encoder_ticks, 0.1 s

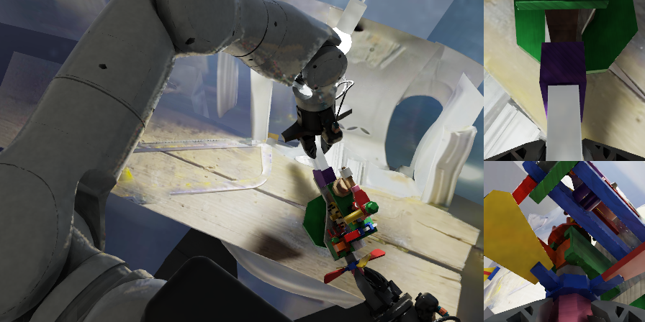R joints -77 -44 19 -56 82 -18 63, 270 -137 98, 32 93 -18, 63 -34 -70, 22. L joints 0 -75 57 -62 -50 -16 -41, 429 77 138, -17 -34 -93, -87 50 -3, 17. Camera 78 26 972, 27 19 -94, 59 -81 0
1170,1544,2267,1409,2986,1840,2764,22,2052,1189,2700,1348,1479,1871,1578,17

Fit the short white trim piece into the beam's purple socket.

1170,1544,2267,1409,2986,1840,2764,0,2054,1186,2698,1341,1477,1880,1587,0
